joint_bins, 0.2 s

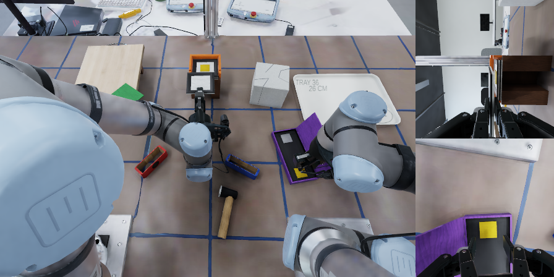R joints 75 -113 150 -127 -90 -205, 276 -310 69, 0 0 -100, -19 98 0, 44. L joints -125 -115 -121 -123 -126 270, 522 40 141, 100 2 0, 0 0 -100, 6. Camera 4 -2 725, 49 2 -87, 2 -100 -1

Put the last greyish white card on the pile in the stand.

128 128 128 128 128 128 137 128 128 128 128 128 128 0
